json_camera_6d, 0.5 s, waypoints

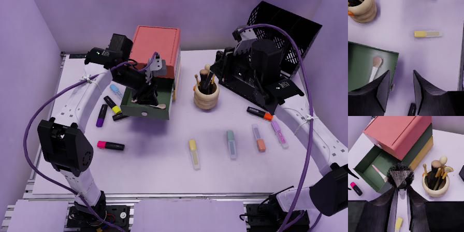R 128 -156 824, -57 -51 65, 82 -28 50, 12. L -60 -60 874, 79 30 53, 11 79 -60, 35. Camera 942, -3 -53 -85
{"right": {"position": [0.128, -0.156, 0.824], "rotation": [0.076, -0.816, -0.573, 0.818, -0.278, 0.504], "gripper": 0.012}, "left": {"position": [-0.060, -0.060, 0.874], "rotation": [0.602, -0.532, -0.595, 0.106, 0.792, -0.601], "gripper": 0.035}}

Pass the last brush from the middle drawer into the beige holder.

{"right": {"position": [0.142, -0.211, 0.931], "rotation": [-0.066, -0.828, -0.557, 0.989, -0.128, 0.073], "gripper": 0.000}, "left": {"position": [-0.138, -0.100, 0.948], "rotation": [0.956, 0.099, -0.275, -0.206, 0.896, -0.393], "gripper": 0.035}}
